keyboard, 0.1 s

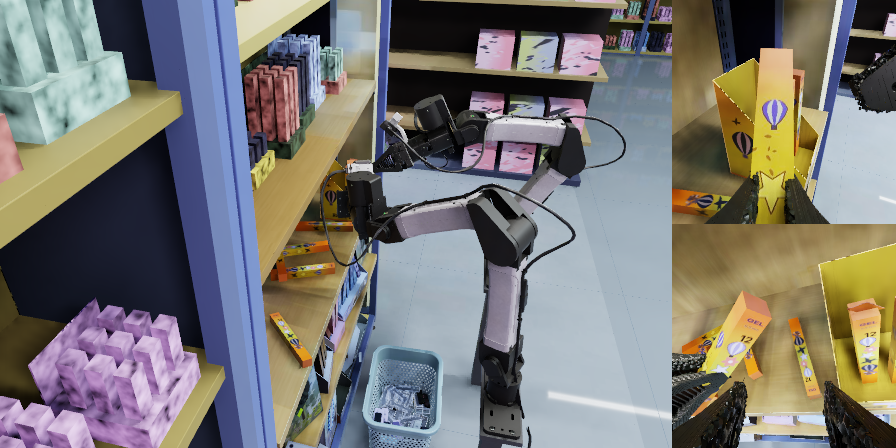R 99 597 1228, -89 45 0, 18 34 92, 46. L 42 627 1161, -11 13 99, 99 0 11, 12. Camera 783, 0 53 85, 100 0 0

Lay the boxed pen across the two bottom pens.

R> a3 f4 s6 i2 l1 x1 L> a6 f4 s5 k2 q1 x12
